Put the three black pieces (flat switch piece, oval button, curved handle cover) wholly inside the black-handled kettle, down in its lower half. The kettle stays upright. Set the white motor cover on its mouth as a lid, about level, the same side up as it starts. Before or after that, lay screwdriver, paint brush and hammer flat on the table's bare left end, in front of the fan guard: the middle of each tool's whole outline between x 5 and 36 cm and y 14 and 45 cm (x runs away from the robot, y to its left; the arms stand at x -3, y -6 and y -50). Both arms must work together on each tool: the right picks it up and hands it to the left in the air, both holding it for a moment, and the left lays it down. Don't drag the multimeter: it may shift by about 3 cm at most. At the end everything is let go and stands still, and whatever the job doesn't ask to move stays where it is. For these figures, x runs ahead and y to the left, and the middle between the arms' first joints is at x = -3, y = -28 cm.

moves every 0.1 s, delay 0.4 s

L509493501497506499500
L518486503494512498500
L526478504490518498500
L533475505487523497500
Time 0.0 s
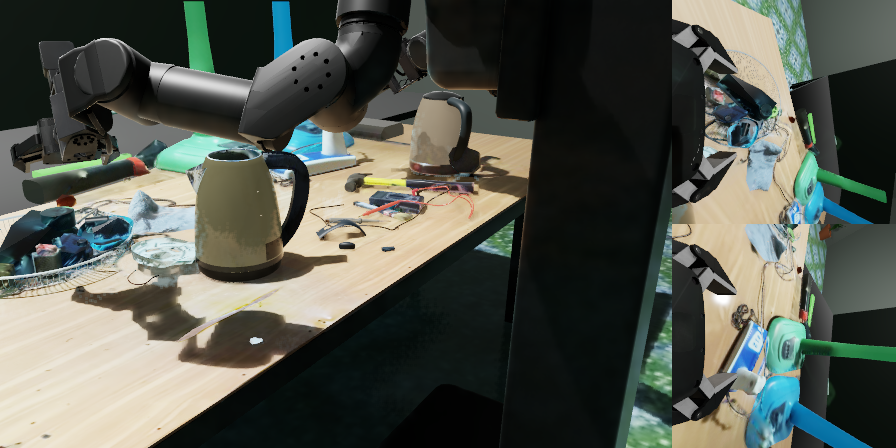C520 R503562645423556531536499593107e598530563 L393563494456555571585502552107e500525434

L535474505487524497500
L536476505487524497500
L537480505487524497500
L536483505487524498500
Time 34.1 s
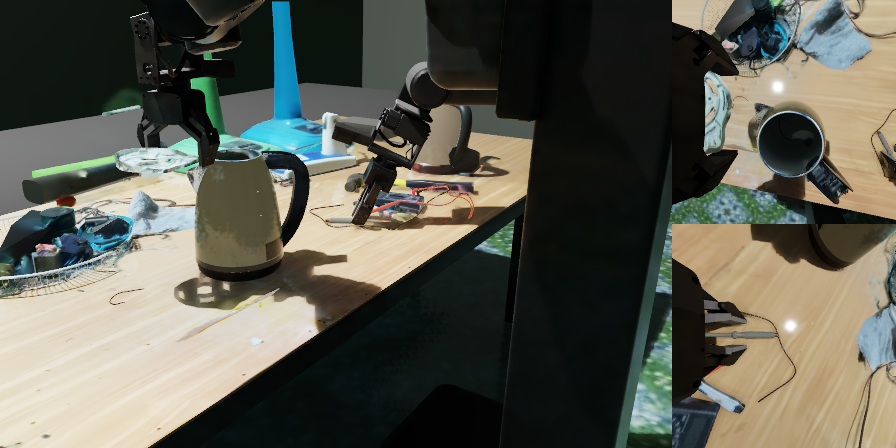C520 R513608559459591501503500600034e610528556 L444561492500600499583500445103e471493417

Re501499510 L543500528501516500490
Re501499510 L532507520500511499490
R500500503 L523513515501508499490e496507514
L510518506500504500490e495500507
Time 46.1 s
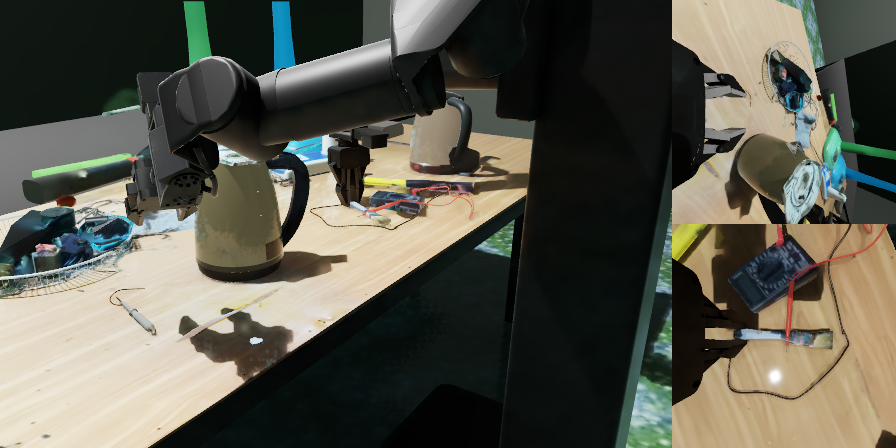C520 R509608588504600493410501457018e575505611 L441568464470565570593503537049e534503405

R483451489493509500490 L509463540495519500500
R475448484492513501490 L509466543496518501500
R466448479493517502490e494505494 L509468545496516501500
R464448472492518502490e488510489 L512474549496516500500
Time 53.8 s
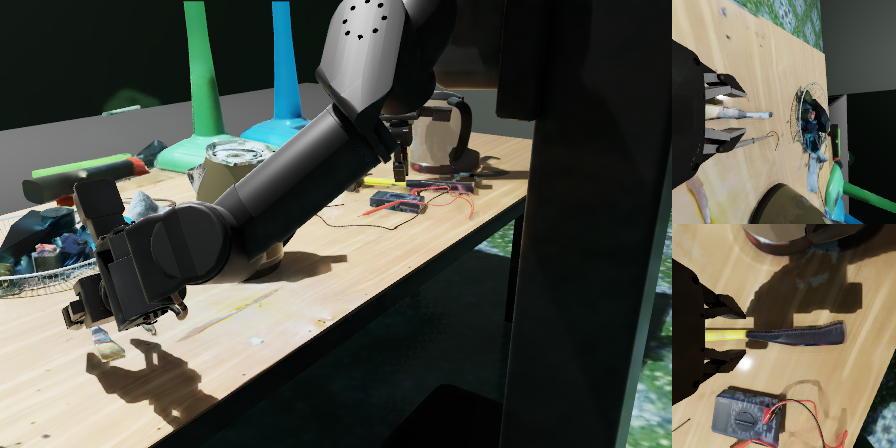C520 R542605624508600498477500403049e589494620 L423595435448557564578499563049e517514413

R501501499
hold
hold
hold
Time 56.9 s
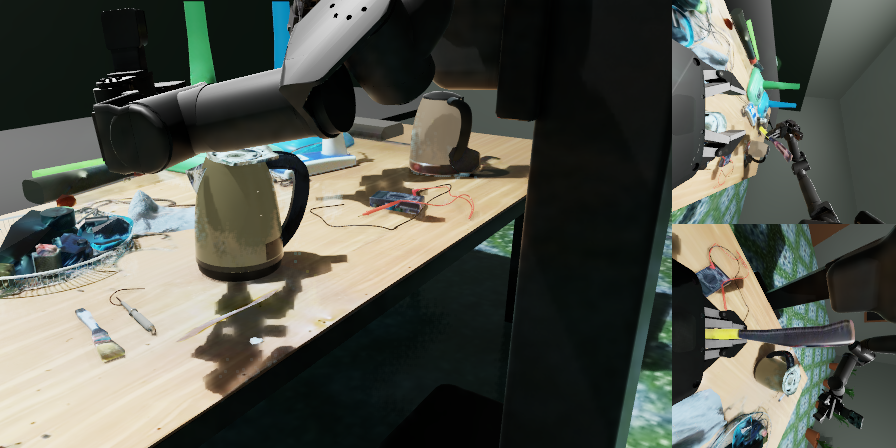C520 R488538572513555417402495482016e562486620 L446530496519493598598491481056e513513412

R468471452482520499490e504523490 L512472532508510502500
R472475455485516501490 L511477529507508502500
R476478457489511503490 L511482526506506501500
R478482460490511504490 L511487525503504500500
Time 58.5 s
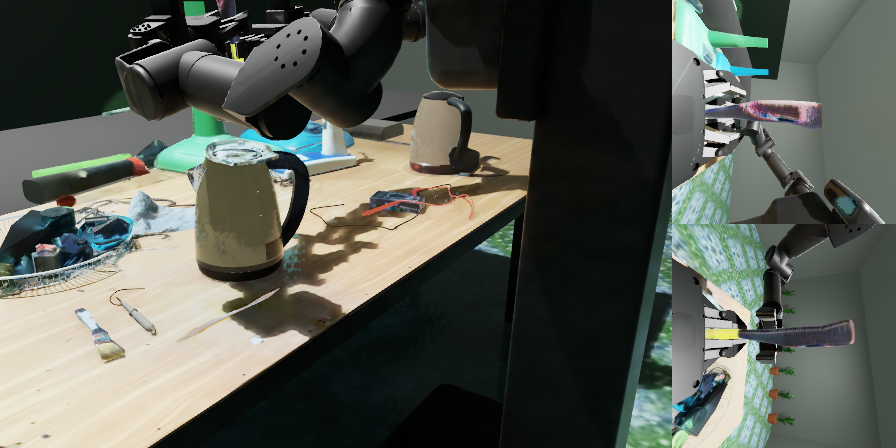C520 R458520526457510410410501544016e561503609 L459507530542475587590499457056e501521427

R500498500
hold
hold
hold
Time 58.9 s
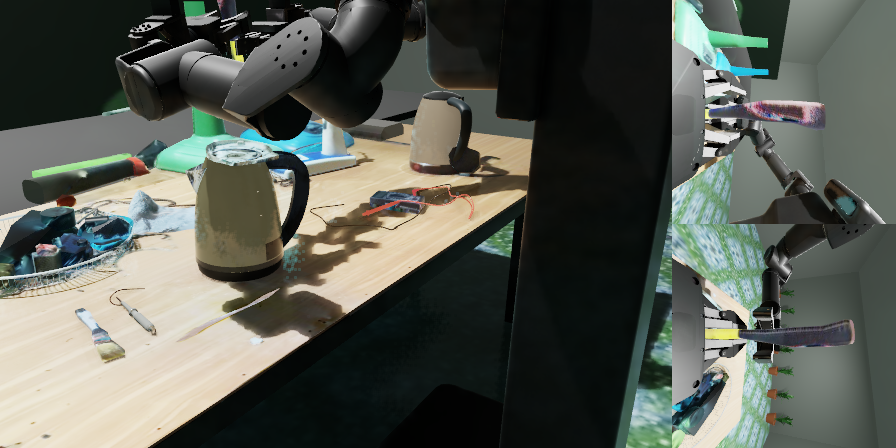C520 R458518526457509410410500543016e561503609 L459507530542475587590499457056e502522427

L500500500500500500460
L500500500500500500460
L500500500500500500460
L500500500500500500475
L500500500500499500475
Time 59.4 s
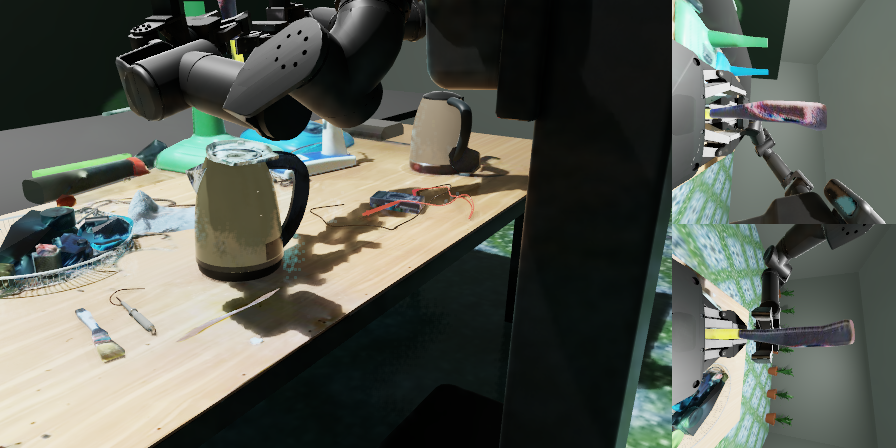C520 R458518526457509410410500544016e561503609 L459507530542475587590499457044e502522427

L500500500500499500475
hold
hold
hold
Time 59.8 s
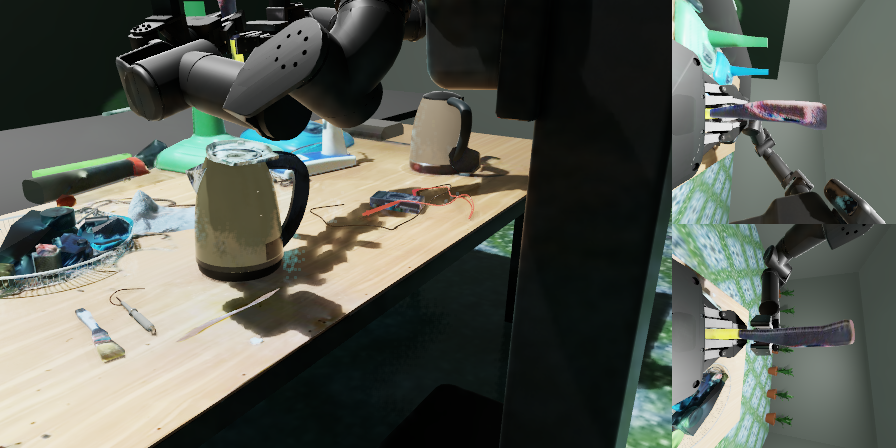C520 R458518526457509410410500544016e561503609 L459507530542475587590500457026e502522427

hold
R499500500500500500535
R499500500500500500535 L500500500
R504502507500500499529 L493497485
R509505514501499499510 L487494471
R511504522 L480493452496491500490
R512502526 L477493439491483498490
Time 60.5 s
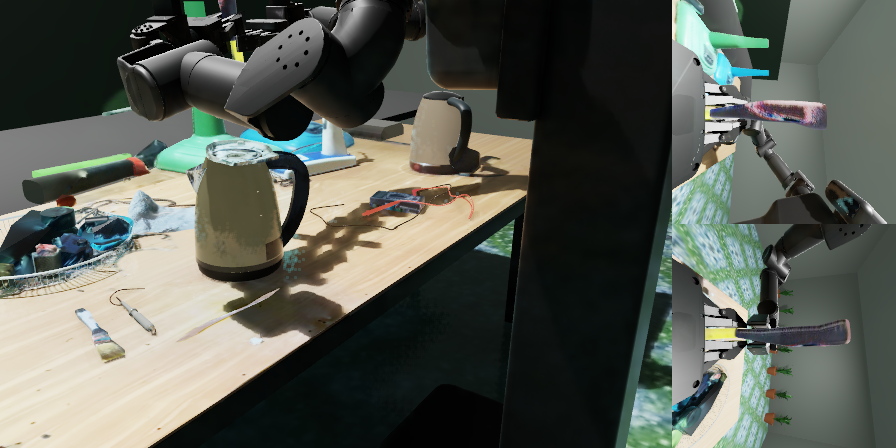C520 R457516526456508410410499544040e561502610 L459507530541475588590499457026e502521425

R513503528 L478494432488480498490
R514506528 L479494431488479498490
R515510528 L479498431489479498490
R515513529 L479503431489479497490
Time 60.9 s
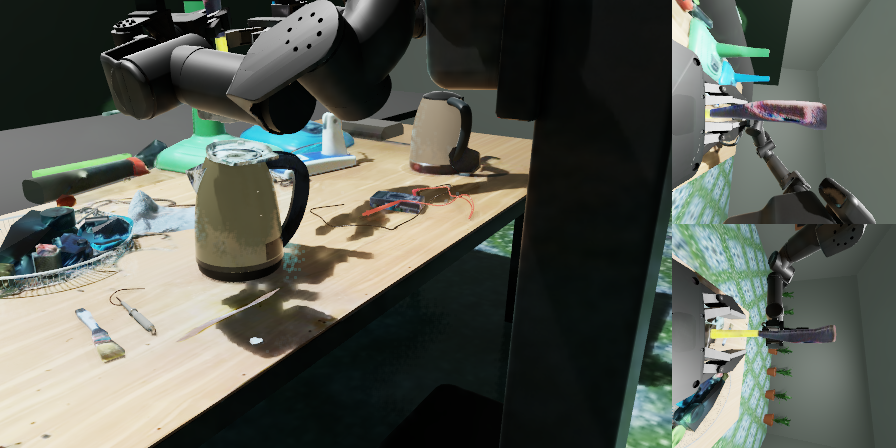C520 R461516534458508410409499542049e565501612 L452505513530479593595495468026e508515416

R512515528e518504501 L479512434488478497490
R511515526e516505499 L479518436488478498490e535489497
R509513521 L481527440488479498490e530495503
R508513518 L481531443489478498490
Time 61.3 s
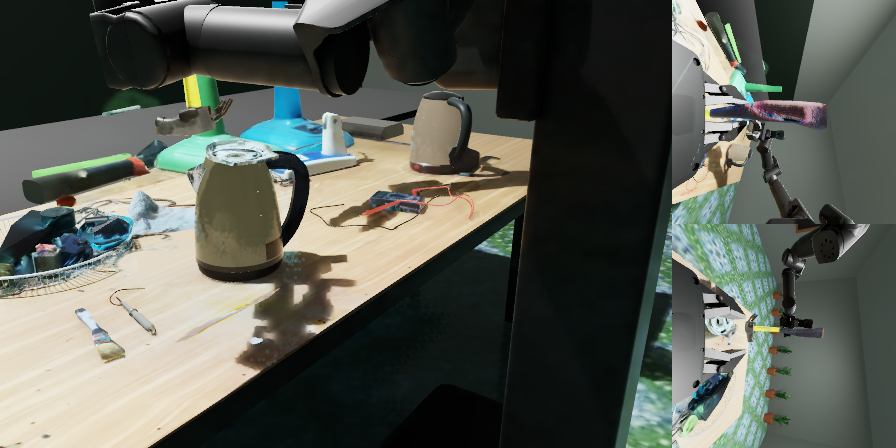C520 R467517545458508410409499542049e572499615 L443505485500494600599488499026e524504404

R506510512 L483537448489479497490
R505509510 L484541451490480497490
R503507506 L485543453490481498490
R502506503 L485544454490482498490
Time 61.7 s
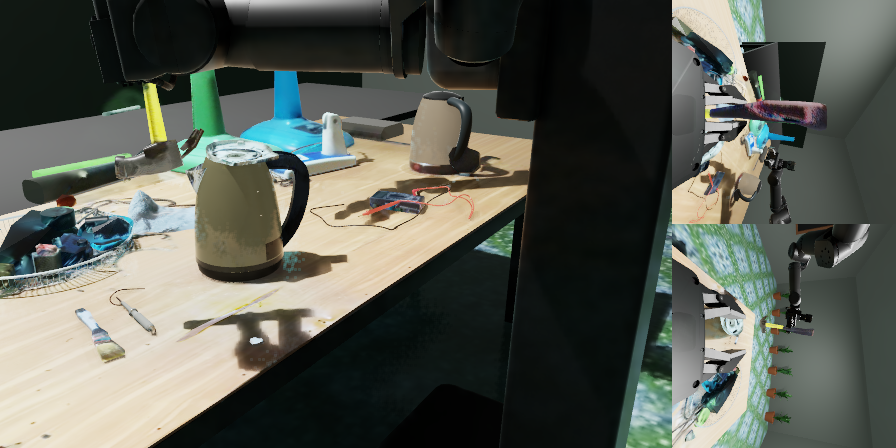C520 R470520553458508410409499542049e576500616 L435516460469512594594488533026e537500403

R501505501 L485544455491482498490
R501505501 L484544456491481498490
R501504501 L487541461491482498490
R501504501 L489537467492484499490
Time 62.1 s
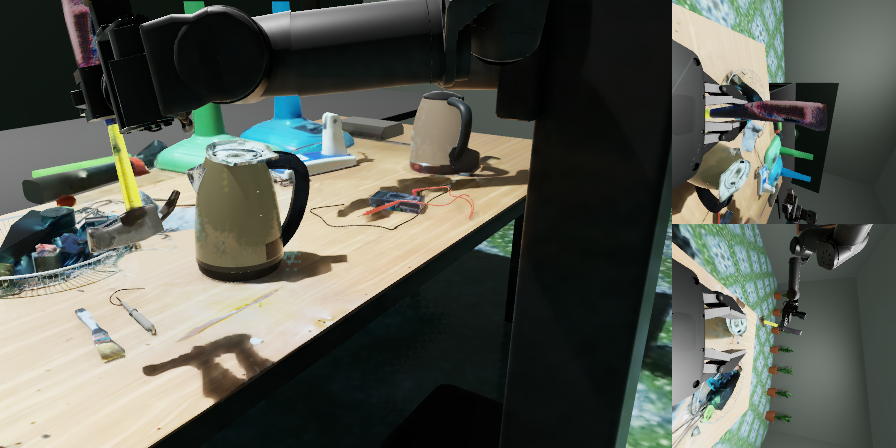C520 R471522555457508410410499543049e578499616 L429535440445528578580491559026e542501406

R501504501 L492533476495489500490
R501503501 L495530483498493499490e492507503
R501502500 L497530488499494499490e492506502
L499531490499495499490
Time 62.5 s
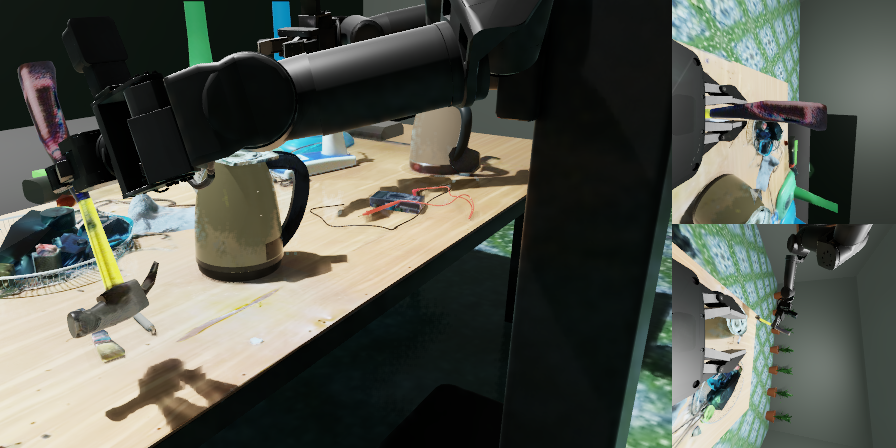C520 R471522555457508410410499543049e578499616 L424553422428540556561499579026e543504409

L497530495498495497490
L494528497497495496490
L484526507493499488490
L474527514488500480490
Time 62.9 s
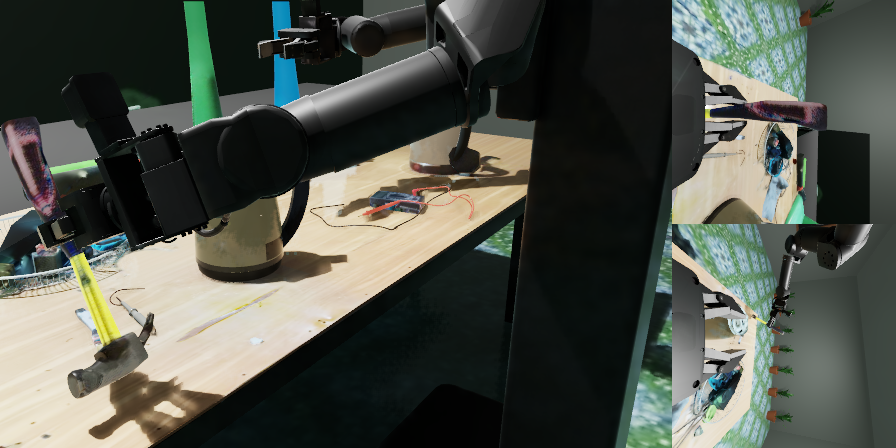C520 R472522556457509410410500543049e578499616 L424567416424543548553500585026e541508410

L474527517486502477490
L474526519487502478490
L476528516487502478490
L478530515487502478490
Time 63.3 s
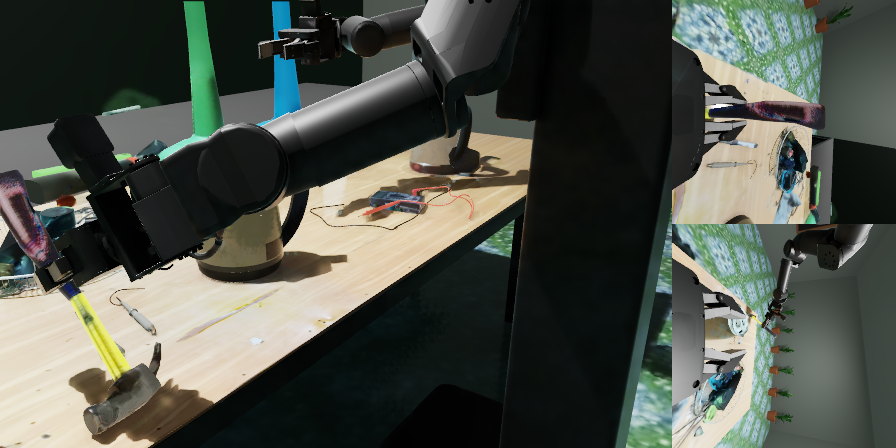C520 R472523556457509410410500543049e578499616 L419580416431562538548499588026e532509410

L482532510487501478490
L484532509487501478490
L488527506488501481490
L490521504490501485490
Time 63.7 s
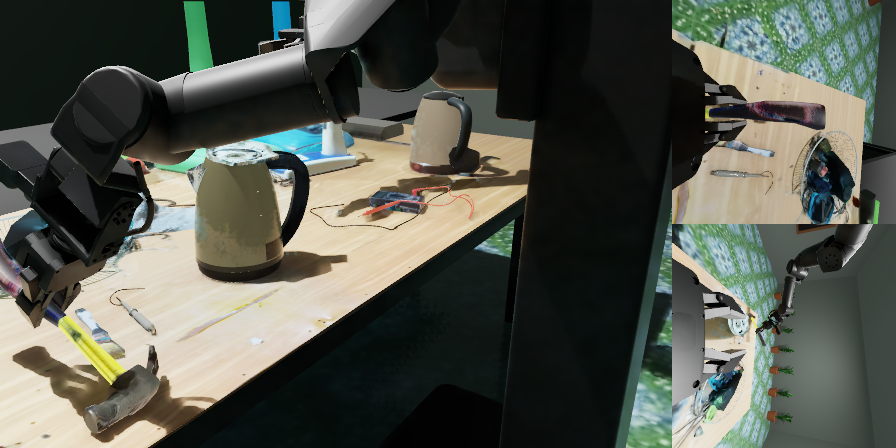C520 R472523556457509410410500543049e578499616 L412594421459588524549499587026e509507408

L492514502493500490490
L493508502495500493490
L495503501498500496490
L496499500
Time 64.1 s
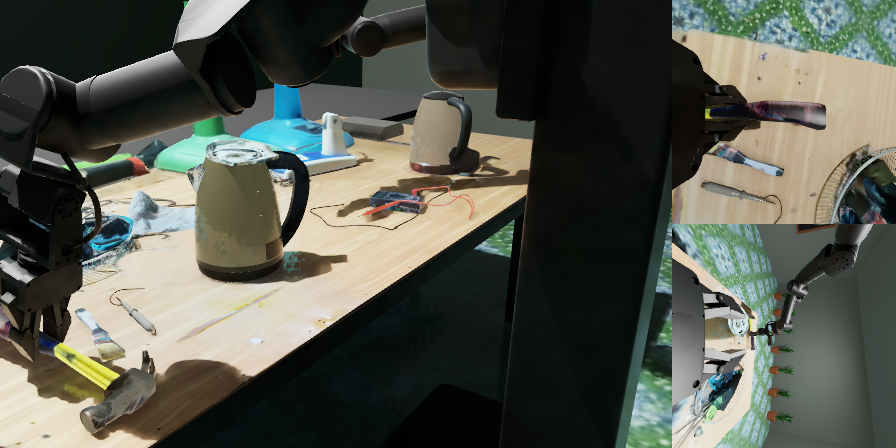C520 R472523556457509410410500543049e578499616 L409607423486599509549499587026e486507417

L497498498
L497498498
L497498498
L498498498
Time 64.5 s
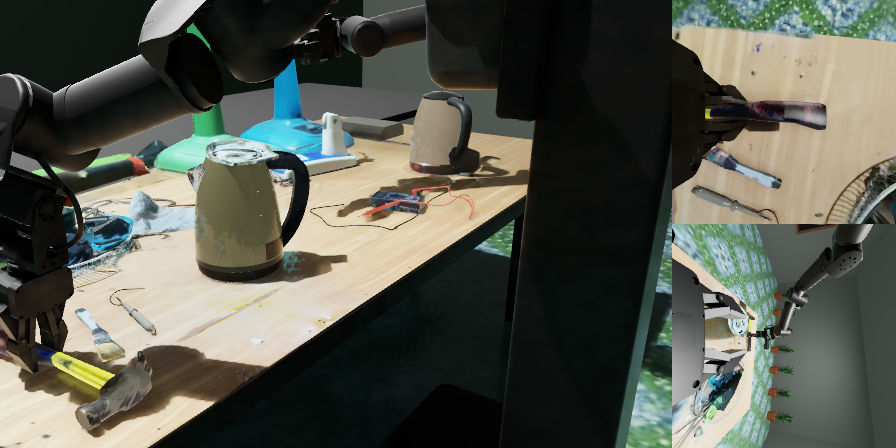C520 R472523556457509410410500543049e578499616 L408610424493600505549499587025e478507424

L498498499
L499499499
hold
hold
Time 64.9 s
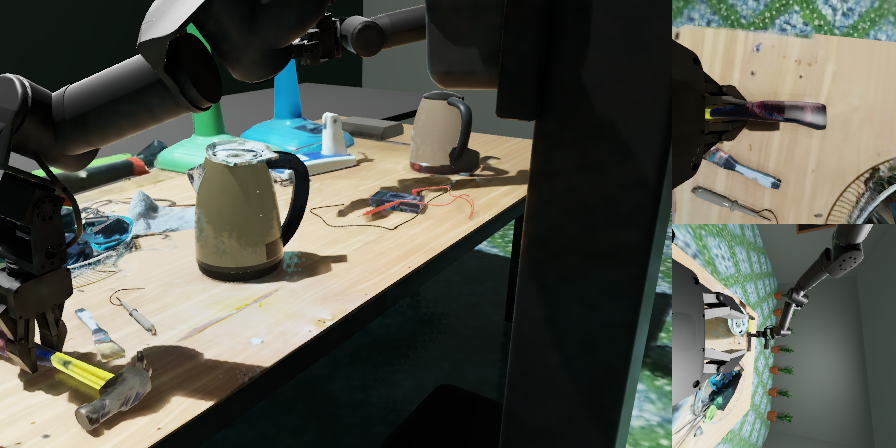C520 R472523556457509410410500543049e578499616 L408609424493600505549499587025e477507424

L499499499500500500524
L500499500500500500524
L500487500500500500521
L503477501500500500506
L501462499
L502455499
L501452498
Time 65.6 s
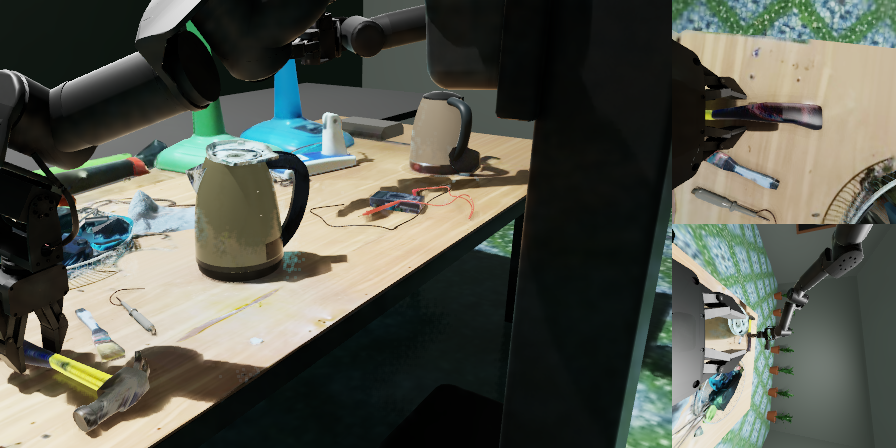C520 R472523556457509410410500543049e578499616 L407607424493600505549499587047e478506422

L502454499
L502462500
L501468500
L502479500
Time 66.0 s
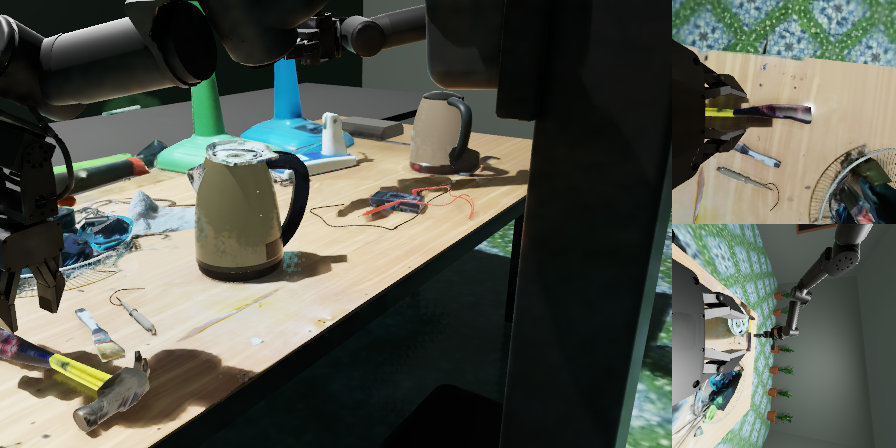C520 R472523556457509410410500543049e578499616 L407589424492600505549500587048e480500415

L502486500
L503495500
L502499500e498495498
L503501501e499496498
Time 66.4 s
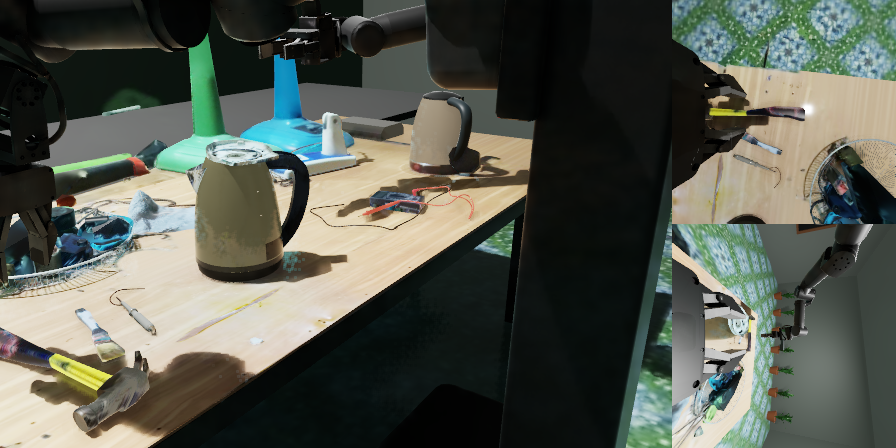C520 R472523556457509410410500543049e578499616 L407575423491600504549501587048e481495410

L502502499
L503503500
L502502500
L502501500
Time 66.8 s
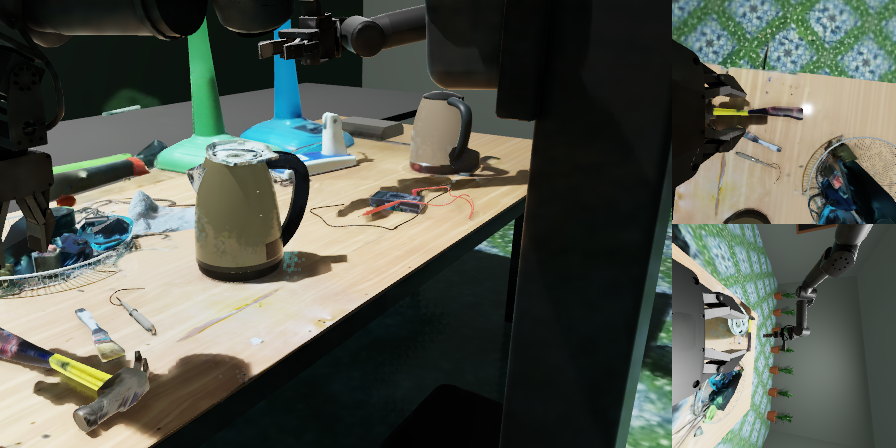C520 R472523556457509410410500543049e578499616 L407573423491600505550500587048e481493409

hold
hold
hold
hold
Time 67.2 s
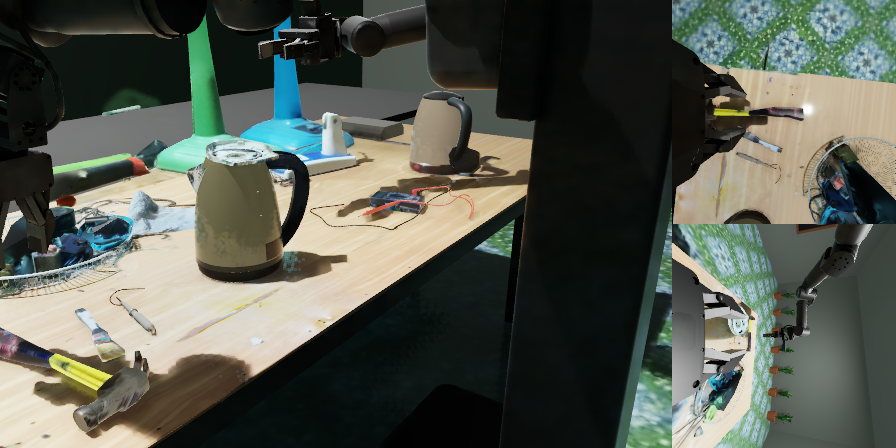C520 R472523556457509410410500543049e578499616 L407574423492600504549500587048e481493409

hold
L501503506500506500471
L502505511500512500471
L505509517500519500481
L507511521500525500500
L509513522499527499500
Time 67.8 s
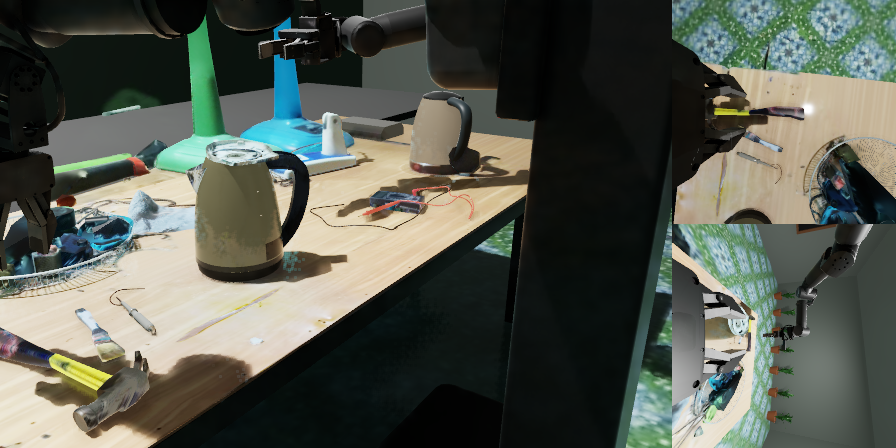C520 R472523556457509410410500543049e578499616 L407574425492600506552499585039e481492408

L509513521499527499500
L509513522500527499500
L508513523500527500500
L507512524500527500500
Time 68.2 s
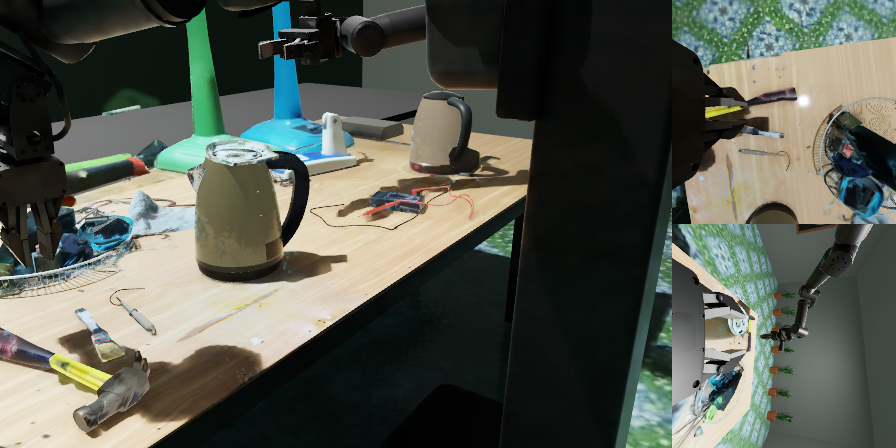C520 R472523556457509410410500543049e578499616 L409578434494599509577499564021e479488407

L507511525500527500500
L506511524501527500500
L506512524501527500500
L505512524500526500500
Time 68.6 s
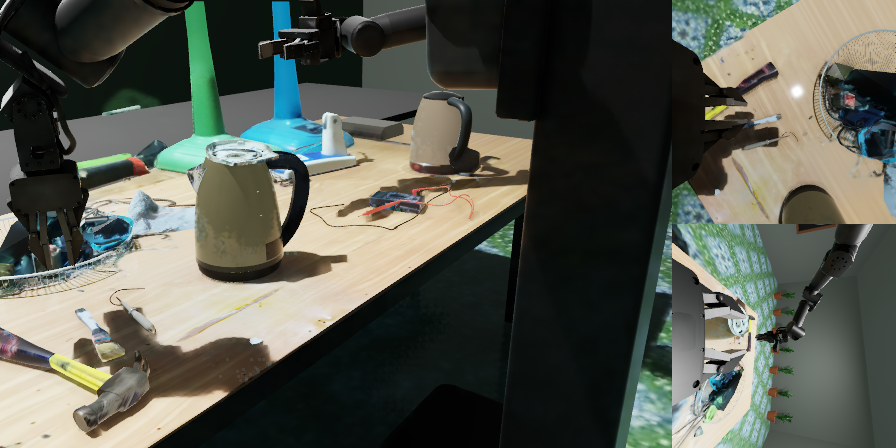C520 R472523556457509410410500543049e578499616 L412583444498599512596498530021e477485407

L506512525501526500500
L505511526501526500500
L505511525501526500500
L504511526502526500500
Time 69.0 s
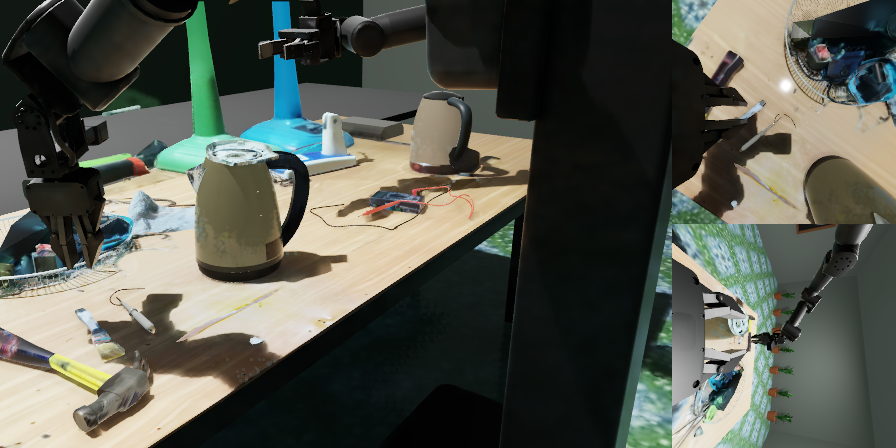C520 R472523556457509410410500543049e578499616 L415588454503599512599498490021e475487410

L504511524501526500500
L503510523501524501500
L502509522501522501500
L501507516500517500500
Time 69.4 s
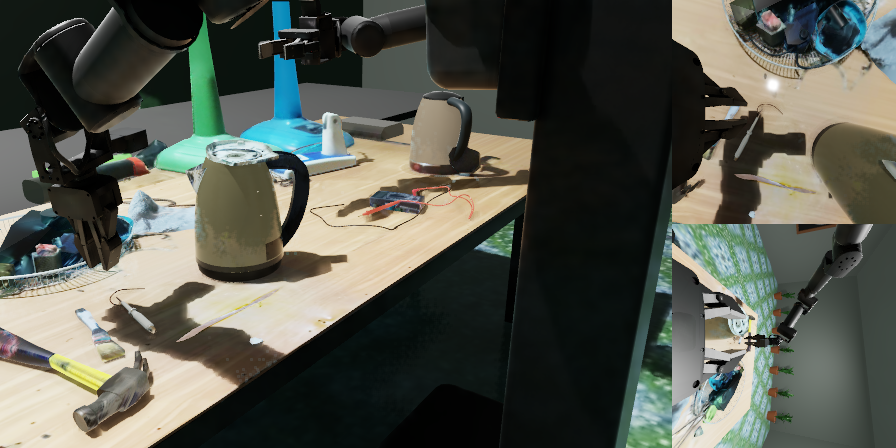C520 R472523556457509410410500543049e578499616 L417592463508599512590498457021e473493415

L501505513500513500500
L499503508500508501500
L499502505500504500500
hold
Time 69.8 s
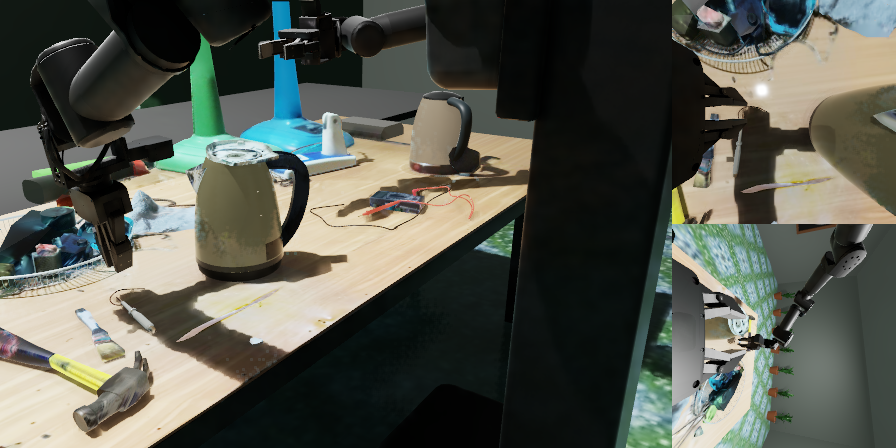C520 R472523556457509410410500543049e578499616 L420597473512599510568500427021e471498422

hold
hold
hold
hold
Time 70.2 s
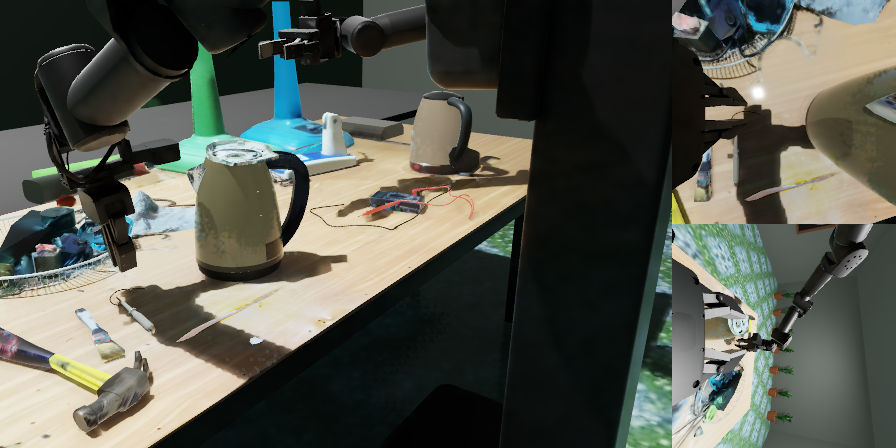C520 R472523556457509410410500543049e578499616 L420598476512599510563500422021e469500426

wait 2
L499511499
L499522499
L500522500
L499517500500500500500
L498513500
L499512500
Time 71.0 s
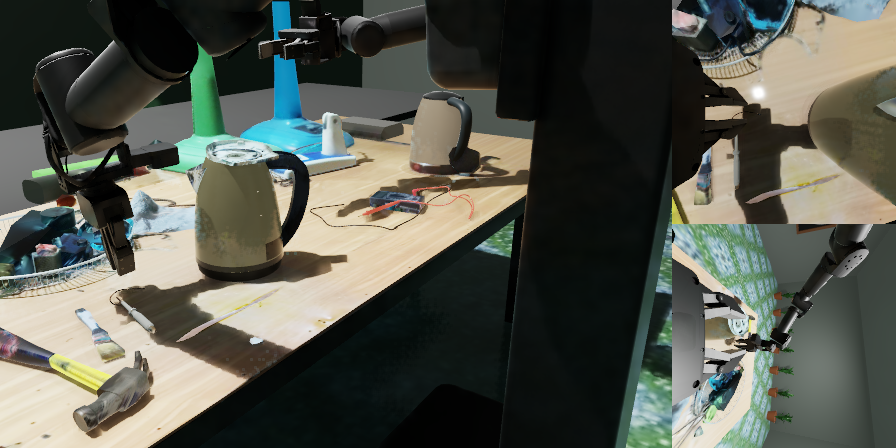C520 R472523556457509410410500543049e578499616 L419602475512599509562500422021e469502428

L499507501
L499502501
hold
hold
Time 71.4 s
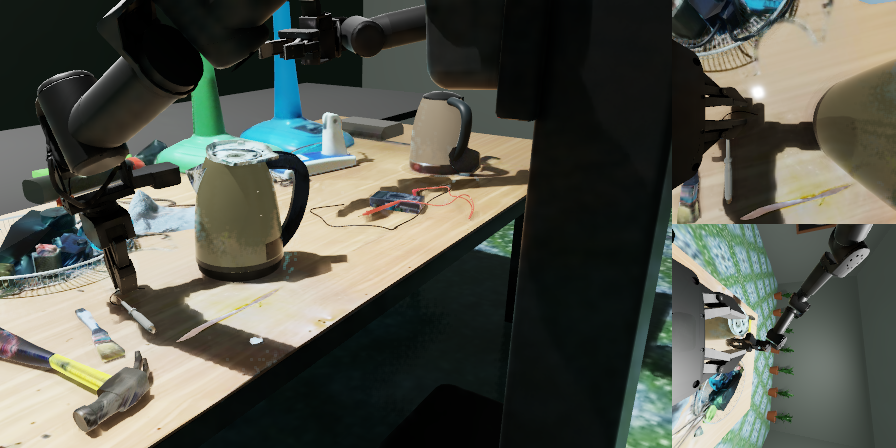C520 R472523556457509410410500543049e578499616 L419608475512599509562500421021e469505433

hold
L500500500500500501479
L500500500500500500479
L500501498500500500490
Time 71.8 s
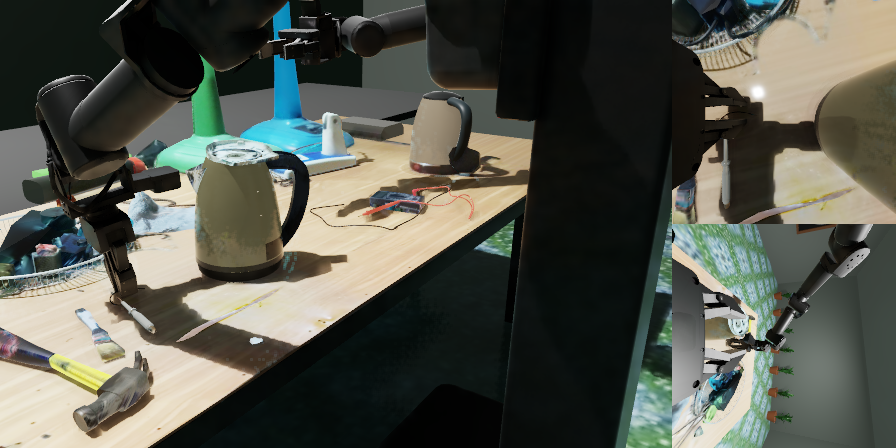C520 R472523556457509410410500543049e578499616 L419609475512599509562499422021e469505434

hold
hold
hold
hold
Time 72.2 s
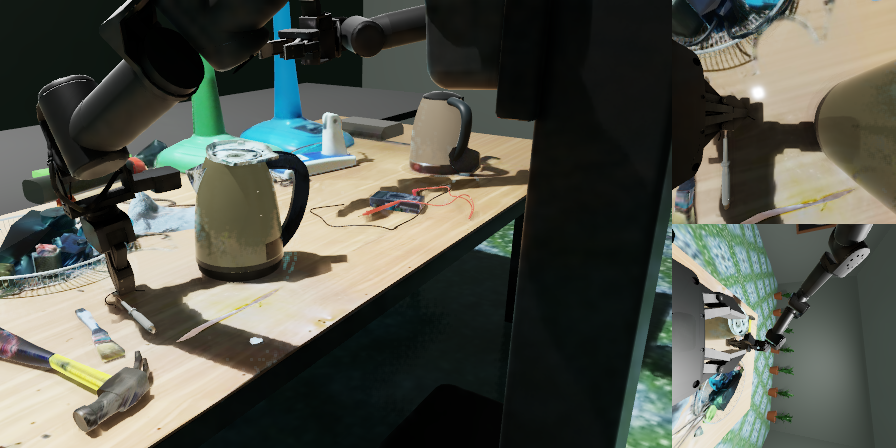C520 R472523556457509410410500543049e578499616 L419609475512599509562500422000e469505434

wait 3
L493496506500495500500
L486491511500489500500
L485490519501485500500
L487491521501484500500
L494495517501482500500
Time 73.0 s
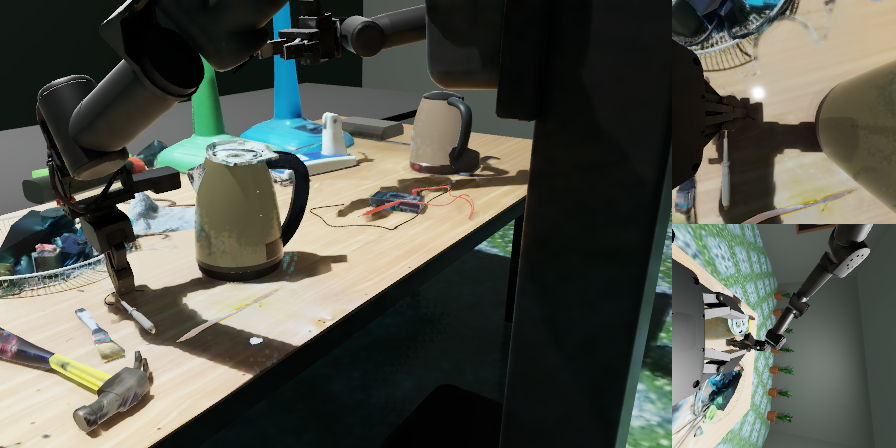C520 R472523556457509410410500543049e578499616 L418609475512599509564499423000e469506434

L498497512501479500500
L503500508501478499500
L504500509501478499500
L503501510501478500500
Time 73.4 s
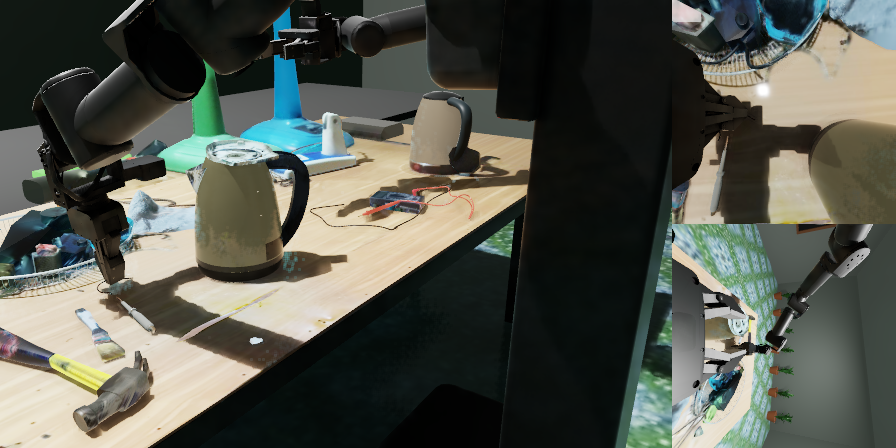C520 R472523556457509410410500543049e578499616 L412605482508599512581500441000e470507435

L504501511501479500500
L505501510501479499500
L504501510501478499500
L504501511501478500500
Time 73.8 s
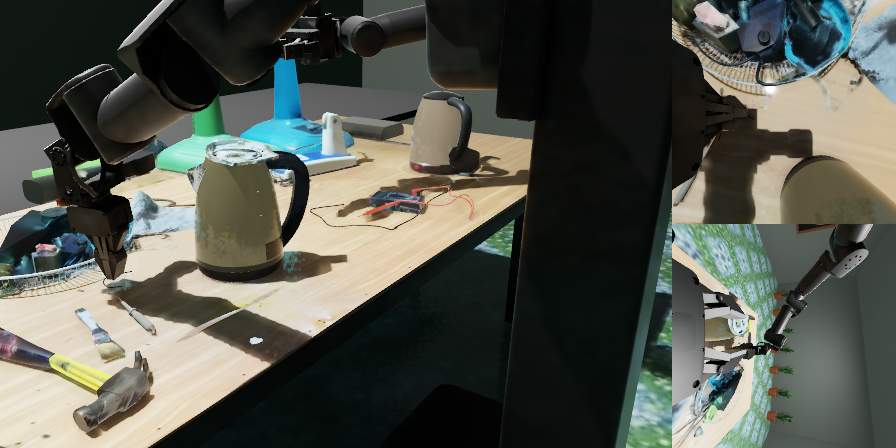C520 R472523556457509410410500543049e578499616 L412605484504599514596501471000e473510435

L504500511501478500500
L504500510501479499500
L503501509501481499500
L502501508501485500500
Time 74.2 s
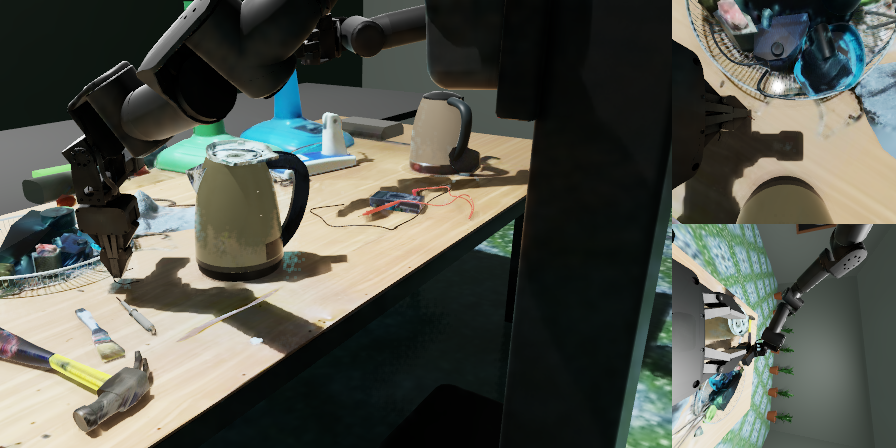C520 R472523556457509410410500543049e578499616 L413606487499599514600501502000e477515438

L501501507501489500500
L501505505501494500500
L501508504
L501505503
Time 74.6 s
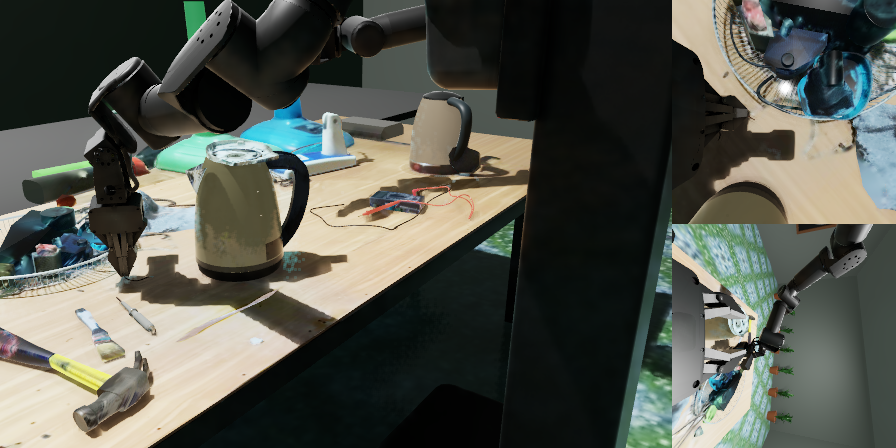C520 R472523556457509410410500543049e578499616 L414607490495599513596501529000e480519443

L500501502
L499500502
L499500502
L500499502
